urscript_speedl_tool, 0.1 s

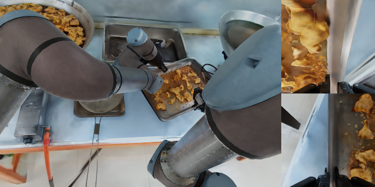R 383 692 437, -5 99 13, -47 -14 87, 12. L 243 691 656, 61 76 22, -48 14 87, 13. Camera 829, 14 81 57, 99 -17 0

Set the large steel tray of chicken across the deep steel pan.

speedl(in_tool([-0.004, 0.012, 0.002, -0.01, 0.01, -0.04]), a=5) # right
rq_move(255) # right
speedl(in_tool([0.005, 0.009, -0.002, -0.03, -0.02, -0.01]), a=5) # left
rq_move(254) # left
